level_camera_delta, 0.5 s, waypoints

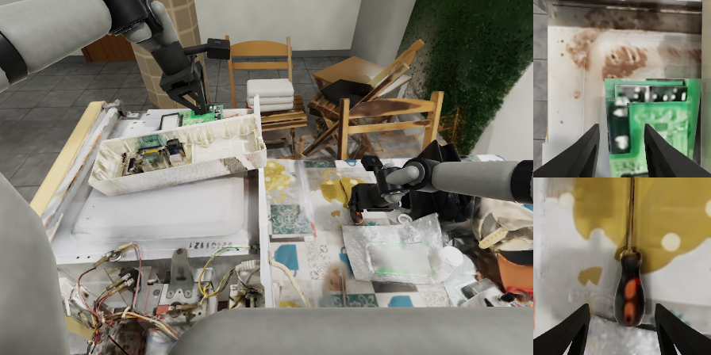R 264 581 452, -17 91 39, 98 13 11, 51. L -139 302 506, 34 94 6, 12 2 -99, 36. Base. Camera 649, 0 72 69, 100 -1 0

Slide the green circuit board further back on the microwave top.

R500499499500500499501 L496506500500500500501 B500500500
